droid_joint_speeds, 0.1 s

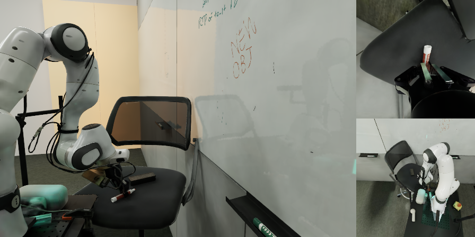R joints 52 28 -7 -160 -3 210 4, 306 308 14, 27 27 -92, -71 71 0, 19. Camera 499 -649 505, 4 99 -17, 100 -5 0

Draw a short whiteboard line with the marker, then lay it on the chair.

[0.02, -0.29, -0.03, -0.13, 0.00, -0.17, -0.03, 1.00]
